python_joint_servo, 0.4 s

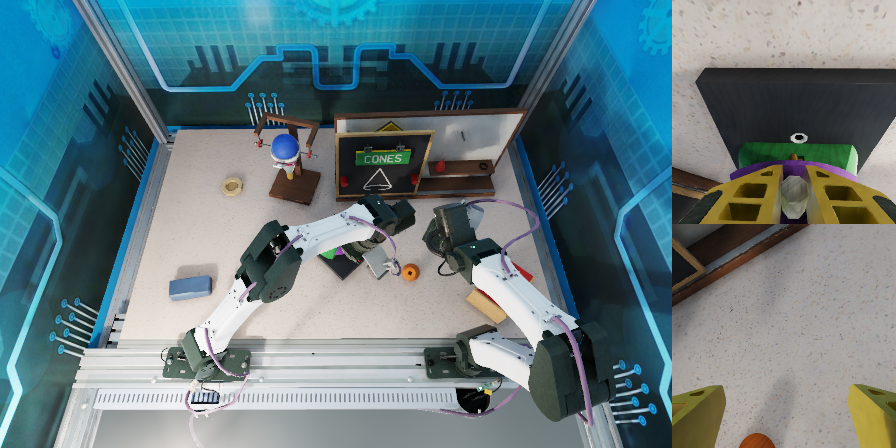R joints 16 62 36 -28 22 40, 281 -283 122, 62 -19 -76, -44 -89 -14, 68. L joints -55 136 118 -75 -19 77, 281 -45 66, 24 22 -94, -69 72 -1, 12. Camera -158 -4 961, 50 0 -87, -1 -100 -1
right.servo_j([0.284, 1.084, 0.630, -0.496, 0.379, 0.692])
right.gripper.move(0.068)
left.servo_j([-0.964, 2.367, 2.055, -1.316, -0.323, 1.352])
left.gripper.move(0.012)

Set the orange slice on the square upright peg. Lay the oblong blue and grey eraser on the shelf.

right.servo_j([0.288, 1.082, 0.621, -0.506, 0.384, 0.695])
right.gripper.move(0.067)
left.servo_j([-0.964, 2.365, 2.008, -1.283, -0.328, 1.342])
left.gripper.move(0.000)
